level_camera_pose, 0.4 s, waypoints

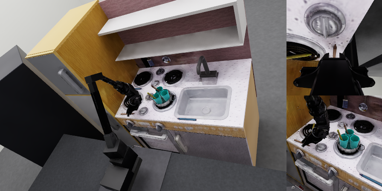R -433 718 703, -63 75 21, -27 4 -96, 22. Camera 749, -31 64 70, 90 44 0
R392680426437575521473504404022

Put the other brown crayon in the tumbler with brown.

R391684426436574521469501405020
